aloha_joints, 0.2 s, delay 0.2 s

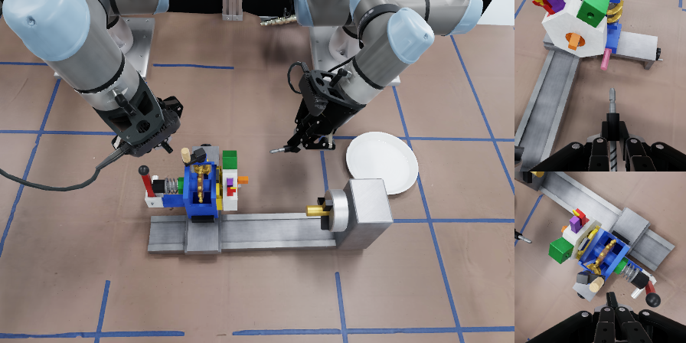R joints 98 -81 92 -98 -76 -29, 512 -108 247, -10 23 -97, 58 -78 -25, 0. L joints -86 -88 -128 -49 61 79, 442 140 153, 11 -48 -87, -97 -23 0, 14. Camera 869 17 792, -49 6 -87, 2 100 5
[-1.499, -1.527, -2.234, -0.855, 1.064, 1.383, 0.16, 1.704, -1.406, 1.609, -1.719, -1.330, -0.512, 0.00]

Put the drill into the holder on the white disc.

[-1.541, -1.586, -2.112, -0.945, 1.061, 1.439, 0.00, 1.577, -1.425, 1.652, -1.681, -1.161, -0.524, 0.00]
